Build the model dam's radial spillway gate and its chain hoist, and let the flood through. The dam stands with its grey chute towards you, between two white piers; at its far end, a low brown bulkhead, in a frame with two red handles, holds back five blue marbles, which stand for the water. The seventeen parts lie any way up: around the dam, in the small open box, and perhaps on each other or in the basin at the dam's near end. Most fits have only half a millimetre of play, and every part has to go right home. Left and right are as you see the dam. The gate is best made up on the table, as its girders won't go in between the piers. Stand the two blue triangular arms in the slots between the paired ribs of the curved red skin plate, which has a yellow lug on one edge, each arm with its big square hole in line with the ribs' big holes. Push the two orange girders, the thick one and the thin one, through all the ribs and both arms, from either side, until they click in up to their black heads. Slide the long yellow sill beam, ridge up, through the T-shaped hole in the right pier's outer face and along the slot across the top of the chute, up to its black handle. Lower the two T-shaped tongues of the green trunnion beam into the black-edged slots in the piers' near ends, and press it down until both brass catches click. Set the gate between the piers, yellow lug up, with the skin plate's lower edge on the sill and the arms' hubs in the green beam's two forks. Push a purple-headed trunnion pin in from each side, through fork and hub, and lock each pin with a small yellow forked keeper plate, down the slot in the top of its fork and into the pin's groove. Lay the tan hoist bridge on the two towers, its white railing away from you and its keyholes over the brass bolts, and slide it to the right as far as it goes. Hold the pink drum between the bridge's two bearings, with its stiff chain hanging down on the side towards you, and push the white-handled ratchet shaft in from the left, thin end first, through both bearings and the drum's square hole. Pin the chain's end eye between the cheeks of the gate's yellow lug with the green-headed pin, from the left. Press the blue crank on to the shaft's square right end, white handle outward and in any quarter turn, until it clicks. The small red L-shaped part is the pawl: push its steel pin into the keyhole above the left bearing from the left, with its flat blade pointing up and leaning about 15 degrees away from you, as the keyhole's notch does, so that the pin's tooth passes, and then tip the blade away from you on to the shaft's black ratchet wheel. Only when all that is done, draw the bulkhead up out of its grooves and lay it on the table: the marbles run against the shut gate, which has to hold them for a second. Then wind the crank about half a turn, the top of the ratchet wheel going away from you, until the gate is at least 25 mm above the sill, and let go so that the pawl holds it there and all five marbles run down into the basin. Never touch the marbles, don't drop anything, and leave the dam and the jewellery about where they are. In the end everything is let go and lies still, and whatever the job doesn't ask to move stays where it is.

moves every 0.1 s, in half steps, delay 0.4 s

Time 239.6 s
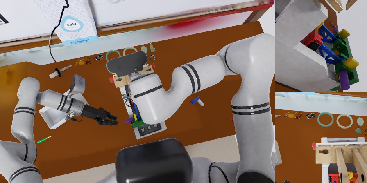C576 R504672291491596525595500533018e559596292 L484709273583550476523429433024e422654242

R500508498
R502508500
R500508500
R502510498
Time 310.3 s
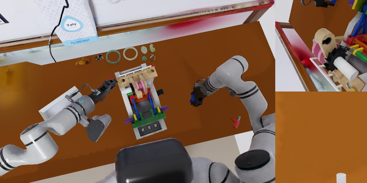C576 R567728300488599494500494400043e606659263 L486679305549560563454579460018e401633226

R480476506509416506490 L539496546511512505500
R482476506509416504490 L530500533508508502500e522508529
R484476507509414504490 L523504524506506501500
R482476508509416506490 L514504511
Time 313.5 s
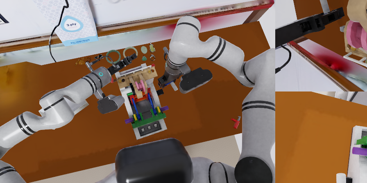C576 R535693307500600493412497453043e581624294 L502673326559550564438578496018e409632244

R479476502503422503490
R481478502502432502490
R483480502502440500490
R485484501502450500490
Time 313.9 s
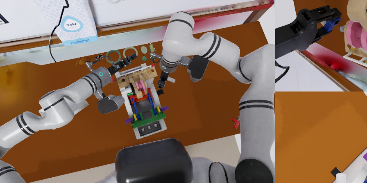C576 R529687308501600497466497406043e576619295 L502673326559550564438578496018e409632244

R486486499502458502490
R484490497502474500490
R479492495500488500490
R485496495500494500490
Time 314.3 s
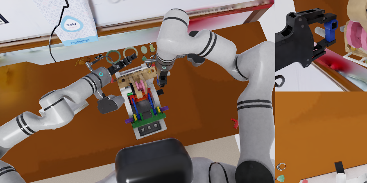C576 R526683309501600499516499401043e573616296 L502673326559550564438578496018e409632244

R495498497e500488500
Re504488501
R500494502
R500496502
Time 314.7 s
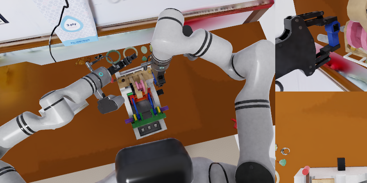C576 R522682308500600499532499405043e570615296 L502673326559550564438578496018e409632244

hold
hold
hold
hold
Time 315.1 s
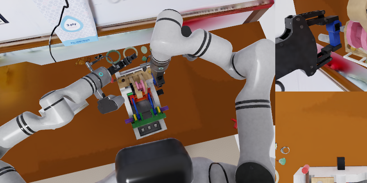C576 R522682308500600499533499405043e570614296 L502673326559550564438578496018e409632244

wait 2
L490502490490494488482
L480506479483488476482
L467510466470482461492
L459512456462478451500
L457516456460476450500
L460516456459478452500
L464514459457480452500
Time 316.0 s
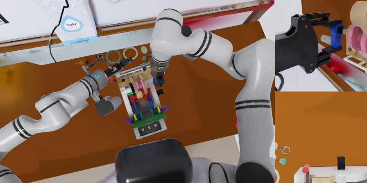C576 R522681308500600500533499405043e570613296 L500674323562548562449585485000e407633239

L463514463455478451500
L472518451447476445500
L478522442440478440500
L483520447445482445500e517554430
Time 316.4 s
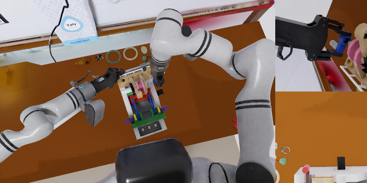C576 R522681308500600500533499405043e570613296 L492677313569542559484588456000e401633226

L492516453452484450500
L500512461460488460500
L505512468464490468500
L516508485480494481500
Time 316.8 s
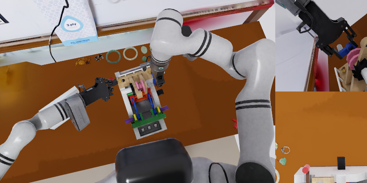C576 R522681308500600500532499405043e570613296 L487680304575536555524564427000e401642212

L525504497492498492500
L521498505
L516498503
L510498502
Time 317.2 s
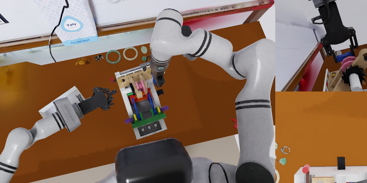C576 R522681308500600500532499405043e570613296 L487683296579530553544532416000e403648205

L510498502
L508498502
L508498502
L506498501
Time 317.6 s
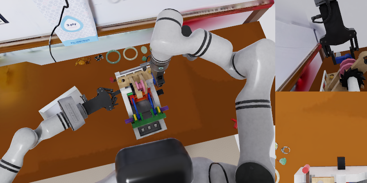C576 R522681308500600500532499405043e570613296 L490683297580530553545529416000e404648206

L504498499
L504498499
L504498499
L504498499
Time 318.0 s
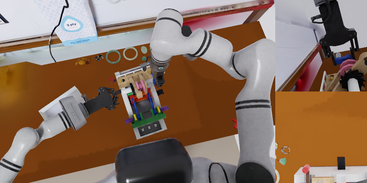C576 R522681308500600500532499405043e570613296 L491683297580530553545529416000e404648207

L504498499
L504498499
L504498499
L504498499
L504498499
L504498499
L504498499
L504498499
R498500500 L504498499
R496498499504502501490 L504498499
R493500496 L504498499
R494500499 L504498499
R494500499 L504498499
R493502496 L504498499
R493502496 L504498499
R492502498 L504498499
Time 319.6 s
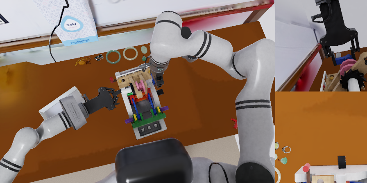C576 R521681308500600501532501405043e570613296 L491683297580530553545529416000e404648207

R492500498 L504498499
R492500498 L504498499
R494502499 L504498499
R497502497 L504496499
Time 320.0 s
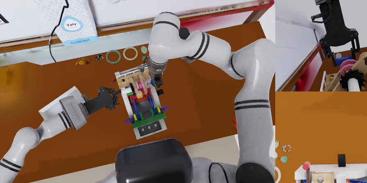C576 R520681307500600501532501405043e569613296 L491683297580530553545529416000e404648207

L504498499
L504498499
L504498499
L504498499
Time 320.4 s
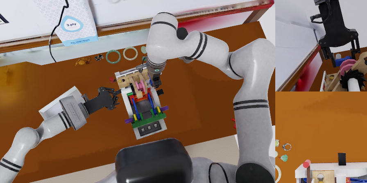C576 R519681307500600501532501405043e568613296 L491683297580530553545529416000e404648207

L504498499
L504498499
L504498499
L504498499
L504498499
L504498499
L504498499
R494500499 L504498499
R488500497 L504498499
R490500498 L504498499
R495500497 L504498499
R496500499 L504498499
R496500499 L504498499
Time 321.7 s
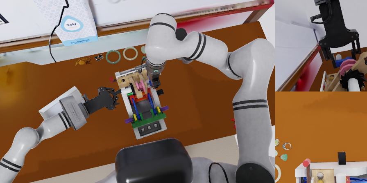C576 R518681307500600501532501405043e568613296 L491683297580530553545529416000e404648207

R497500497 L504498499
R495500497 L504498499
R494500499 L504498499
R494500499 L504498499
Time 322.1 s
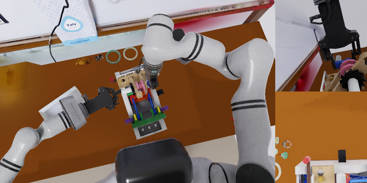C576 R517681306500600501532501405043e566613296 L491683297580530553545529416000e404648207

R496500499 L504496499
L504496499
L504498499
L504498499
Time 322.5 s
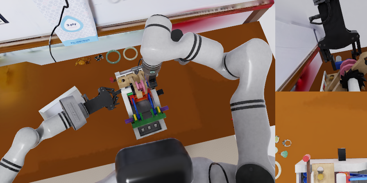C576 R516681306500600501532501405043e565613295 L491683297580530553545529416000e404648207

L504498499
L504498499
L504498499
L504498499
L504498499
L504498499
L504498499
L504498499
L504498499
L504498499
R498500500498500502514 L504498499
R498500500498500502509 L504498499
R498500500500500500507 L504498499
L504496499
L504498499
L504498499
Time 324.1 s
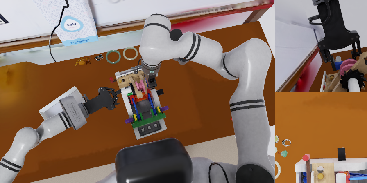C576 R515681306500600501532501405047e565613295 L491683297580530553545529416000e404648207

R502486498 L491494494
R502472498 L479492491
R524466495498514502500 L481480494
R547468490495528503500 L488466497
R579488485489546506476 L494464499
R598506483486562507476 L495472503
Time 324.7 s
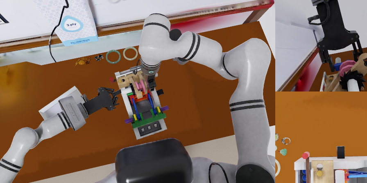C576 R514680305499600500532500405051e565613295 L490682297580529552545530415000e403648206

R622526486485576505485 L498484502
R632538486483582504500e654524452 L500492502
R639548490484582500500e648524432
R637552491484578499500
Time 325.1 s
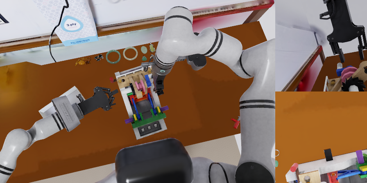C576 R524675301493600494507495400037e577612294 L488677296580529552545529415000e401644205

R633560490484574497500
R634564489485574493500
R631568490486572491500
R630570488486568489500
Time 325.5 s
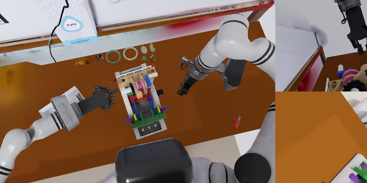C576 R548683298484598488453482414028e605618285 L488676296580529552545529415000e401643205

R628572487487566487500
R626574485487564485500e531530433
R625576482487562485500e521534443
R620580477487562485500
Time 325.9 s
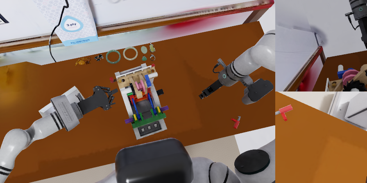C576 R572696296480597487416476451028e622623268 L488675296580529552545529415000e401643205

R613576478487558485500
R608574477487554485500
R593568479489546485500
R580562481491540486500
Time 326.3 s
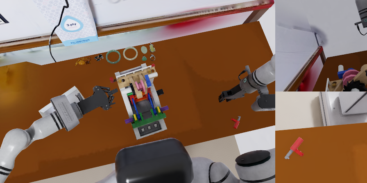C576 R596711294483598488402482496028e628628255 L488675296580529553545529416000e401643205

R565552484492532488500
R556546486492526488500
R543534491494520490500
R532526493495514493500
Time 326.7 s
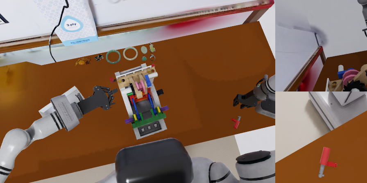C576 R616725291487598486406492534028e629633251 L488675296580529553545529416000e401643205

R520514492497506495500
R510504494
R505500495
R506500493
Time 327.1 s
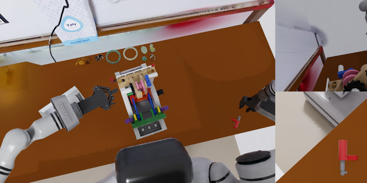C576 R626734290491598485414500551028e627636252 L488675296580529553545529416000e401643205

R508500493
R508500493
R505500495
R503500497
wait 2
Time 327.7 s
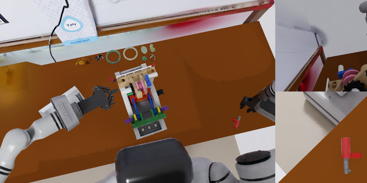C576 R627735289492598485415501552028e627637253 L488675296580529553545529416000e401643205

R494484490496502501500
R487470485493502505500
R472474467490500508500
R462484449485500511500
R461500436481502512500
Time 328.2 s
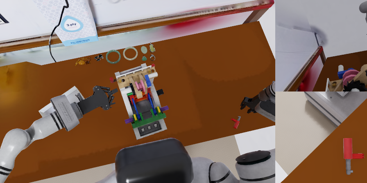C576 R627735288492598483415502552028e627637253 L488675296580529553545529416000e401643205

R462510438481502510500
R468522450486502509500
R476528462490500506500
R483528476
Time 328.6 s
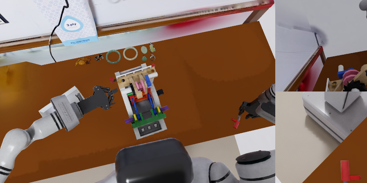C576 R621731280486596474415502552028e627636252 L488675296580529553545529416000e401643205

R488528487
R493520494
R497512495
R498506498502500500472
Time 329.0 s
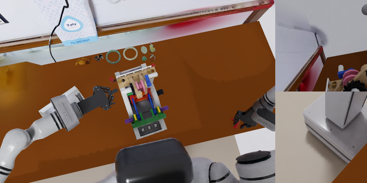C576 R616735271481592466415502553028e627639251 L488675296580529553545529416000e401643205

R498504500502500500472
R500502502500502500484
R500500502500502500487
R498500502500500500487
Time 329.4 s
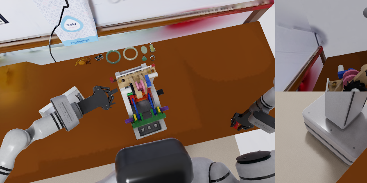C576 R615738269481592466415502553022e626641250 L488675296580529553545529416000e401643205

R498500502500500500487
hold
hold
hold
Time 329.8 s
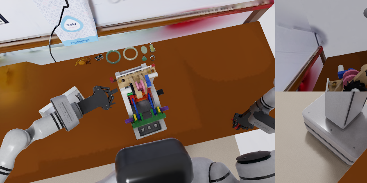C576 R615738269481592466415502553014e626641250 L488675296580529553545529416000e401643205

hold
R498484500 L489494512
R498468500 L478486524
R469468503502502502490 L469480538
R437476507503506505490 L467476540
R407482504504506509490 L469478538
R395484501504508509490 L475480531
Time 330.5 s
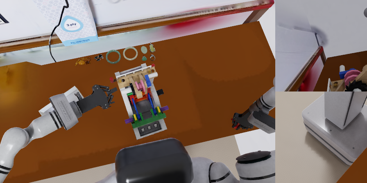C576 R614736269481592466415502553014e626641249 L487674298580529553545529416000e400642206

R384482497504508509490 L480484524
R382480495502506509490 L483488521
R385478491500504508490e484532500 L492494510
R386474487500504508490e480536506
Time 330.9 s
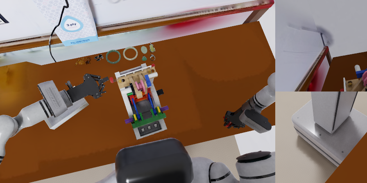C576 R600732270477592469418499558014e627640247 L480670306580529553545529416000e400640211

R385472481500504508490
R388470479501504506490
R388470477501502506490
R387468475501500506490
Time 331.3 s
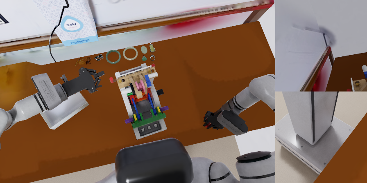C576 R576727269470591471422494563014e625644247 L477668309580529553545529416000e400639214

R390468472499500504490
R390466472499500504490
R394468470499500504490
R398470469e421536550
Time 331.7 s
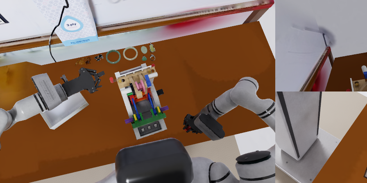C576 R553721265465590472426492567014e619651252 L477668309580529553545529416000e400639214

R404474471500498502490e414534547
R404474471497500503490
R408478471
R410480474500498500490
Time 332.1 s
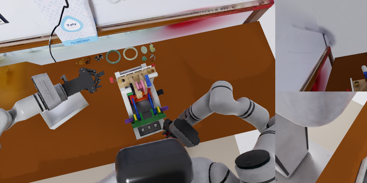C576 R532715259463589472429492569014e608657262 L477668309580529553545529416000e399639214

R408484473498498498490
R405486475498498500490
R398496478498500498490
R393504483499500496490
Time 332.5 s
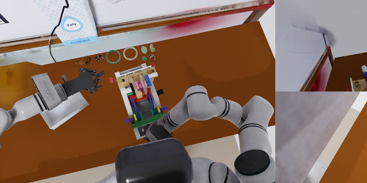C576 R513710254462588471430493571014e590661271 L477668309580529553545529416000e399639214

R391522494501500496490
R394538507501502494490e409460515
R414556526502502492490e427456517
R433562545504502493490
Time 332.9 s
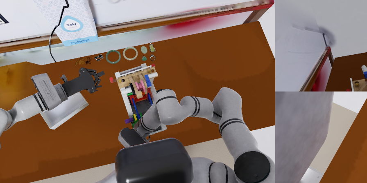C576 R493709250464589471431496572014e569661277 L477668309580529553545529416000e399639214

R457564548504502493490
R468558542
R480550536500502498490e473478502
R485542530501504496490e474476505
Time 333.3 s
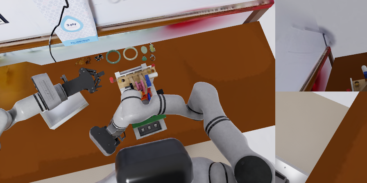C576 R473719254468591472432499573014e551655278 L477668309580529553545529416000e399639214

R490530525
R496528509
R497514497
R498504498e499494504
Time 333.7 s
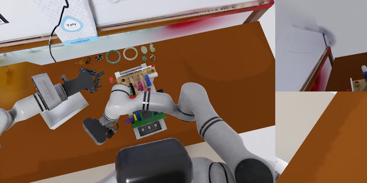C576 R468731263471592474433500574014e544652277 L477668309580529553545529416000e399639214

hold
R499498504
hold
hold
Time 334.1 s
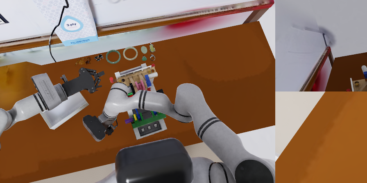C576 R467735265472593475433500574014e541651276 L477668309580529553545529416000e399639214

R502502502
R500506502
R500510500
R499510496
R501510496e496488507
R501510496e496484509
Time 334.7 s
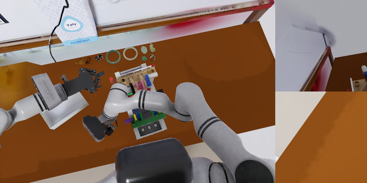C576 R467735265472592475433500575014e541650277 L477668309580529553545529416000e399639214

R497502503500500502514
R500500502500500500511
R500500500500500500509
hold
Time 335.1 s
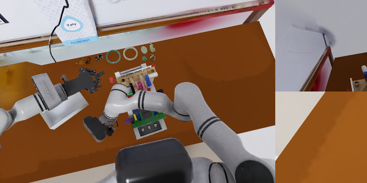C576 R467738265472592474433500574014e541650277 L477668309580529553545529416000e399639214

hold
hold
hold
hold
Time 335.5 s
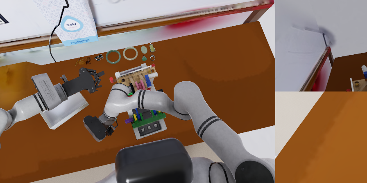C576 R467738265471592474433500574024e541649278 L477668309580529553545529416000e399639214

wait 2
R507480506 L495518485498498500527
R512462511 L488534471496496499527
R523442517 L480558453490494498520
R531426515 L474572441489492495500
R539414517 L471588426487492495500
R545408518e546448543 L467596417485490495500
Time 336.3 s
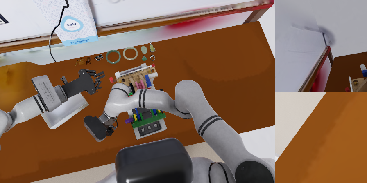C576 R468735265471592474433500574024e542648279 L477670307580530553545529416014e400640212

R541414517e541450536 L464602414485488495500
R537422518 L464602412485488495500e546538420
R532434513 L466600413485488495500e550538429
R526444512 L468598415485486493500
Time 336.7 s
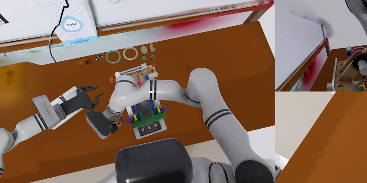C576 R474719267471592474433500574024e550641286 L471685295577532555550523416026e403645199

R521458509 L469594417485488493500
R515468507 L471590420487488493500
R507484504 L476578431489490494500
R502494502 L481570438489490494500
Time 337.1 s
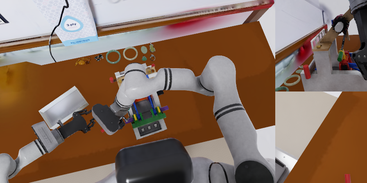C576 R481704269471592474433500574024e557633292 L463706277574535557557514419026e411652184

L484554451493492494500
L487548458493494494500
L492534472495496497500
L496524481
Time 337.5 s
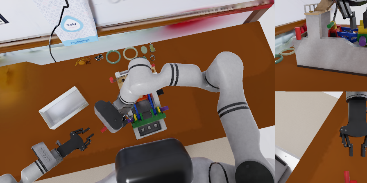C576 R483699270471592474433500574024e559630293 L456724261570538560563505423026e417656179

L500512490
L502504498
L504498501
hold
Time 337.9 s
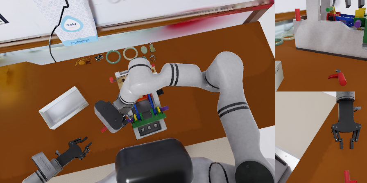C576 R484699270471592474433500574024e559630293 L453733253569539561566501425026e420660180

hold
hold
hold
L517502514498498498500
